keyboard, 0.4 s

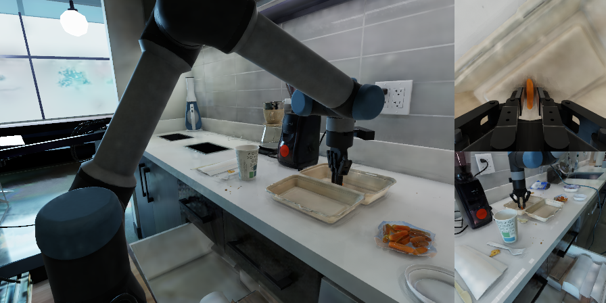R 329 287 724, 0 100 0, -2 0 -100, 18. Camera 316, -1 24 97, 100 5 0

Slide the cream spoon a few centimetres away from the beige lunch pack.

> a14 r52 w7 q2
